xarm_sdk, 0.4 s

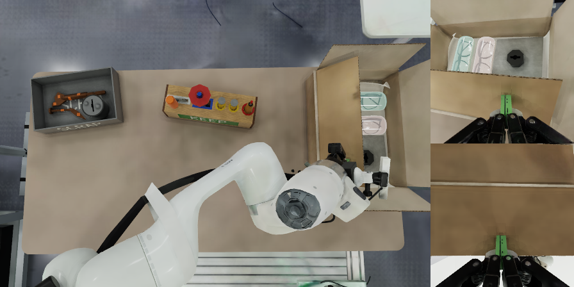R 561 -583 200, 1 83 -56, -100 1 0, 0. L 484 -326 176, 28 -58 -76, -96 -16 -23, 0. Camera 445 -2 904, 11 1 -99, 1 -100 -1
right.set_servo_cartesian([561.5, -583.2, 200.4, 180.0, 55.8, -90.4])
right.set_gripper_position(1)
left.set_servo_cartesian([483.9, -325.8, 176.1, -163.5, -37.3, -90.6])
left.set_gripper_position(0)

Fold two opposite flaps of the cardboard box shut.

right.set_servo_cartesian([557.8, -544.2, 202.9, 179.4, 43.7, -91.8])
left.set_servo_cartesian([486.2, -362.6, 145.0, -163.6, -37.1, -90.9])
left.set_gripper_position(4)
